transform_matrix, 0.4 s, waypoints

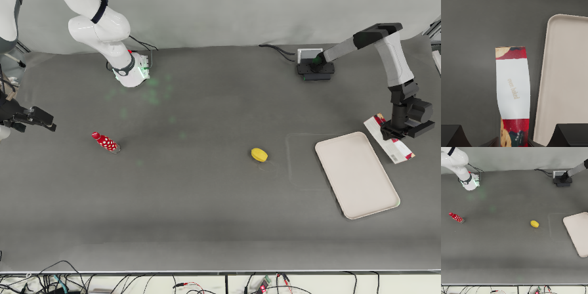R 445 233 96, 53 31 -79, 43 -90 -7, 31. Camera 822 -499 1064, -34 -3 -94, 1 100 -4
matrix: 0.732 0.433 0.526 0.445 0.309 -0.899 0.311 0.233 0.608 -0.065 -0.792 0.096; gripper: 0.031

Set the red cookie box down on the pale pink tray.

matrix: 0.767 0.279 0.578 0.542 0.179 -0.958 0.225 0.158 0.616 -0.069 -0.785 0.098; gripper: 0.026
